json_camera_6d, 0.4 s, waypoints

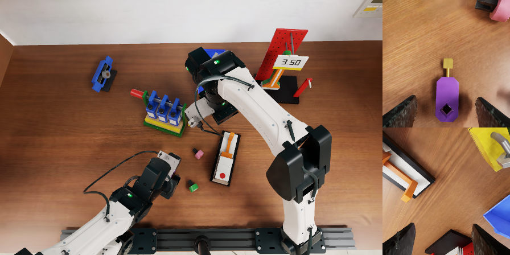R 87 -47 716, 16 28 95, -51 -80 32, 55. L -74 151 770, 28 -14 95, 87 45 -19, 57. Camera 790, -1 -37 -93
{"right": {"position": [0.087, -0.047, 0.716], "rotation": [-0.845, 0.535, -0.021, -0.512, -0.796, 0.321], "gripper": 0.055}, "left": {"position": [-0.074, 0.151, 0.770], "rotation": [0.400, -0.881, -0.252, 0.873, 0.450, -0.189], "gripper": 0.057}}

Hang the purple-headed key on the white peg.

{"right": {"position": [0.037, 0.003, 0.707], "rotation": [-0.759, 0.647, -0.066, -0.638, -0.721, 0.271], "gripper": 0.054}, "left": {"position": [-0.134, 0.092, 0.730], "rotation": [0.274, -0.895, -0.353, 0.894, 0.372, -0.248], "gripper": 0.058}}
